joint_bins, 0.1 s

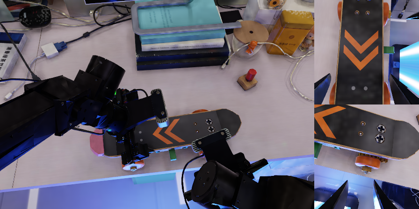R joints 59 72 39 -33 32 35, 210 -125 73, 62 0 -78, 24 -95 19, 35. L joints -33 101 73 -38 24 47, 295 18 93, 4 -56 -83, -100 -8 1, 87. Camera 77 17 605, 49 -5 -87, -11 -99 0

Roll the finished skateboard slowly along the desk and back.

128 130 126 130 130 133 100 128 127 127 129 127 127 255
